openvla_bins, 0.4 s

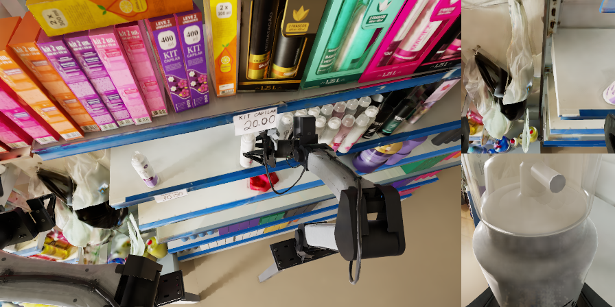R 57 -15 738, -95 -1 32, 19 -81 55, 44. L -426 106 472, -21 -36 91, 96 -23 13, 98. Camera 707, 0 -54 -84

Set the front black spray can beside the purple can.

124 135 123 128 134 137 0 128 128 128 128 128 128 255
